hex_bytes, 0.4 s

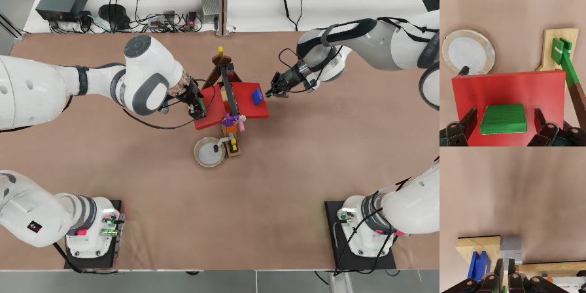R 212 844 571, -64 76 -11, 17 0 -99, 7. L -71 701 424, 34 93 11, -18 -5 98, 72. Camera 934, -1 94 35, 100 1 0

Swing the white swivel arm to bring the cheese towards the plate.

800800800800800800EAB7FC800671800800800259
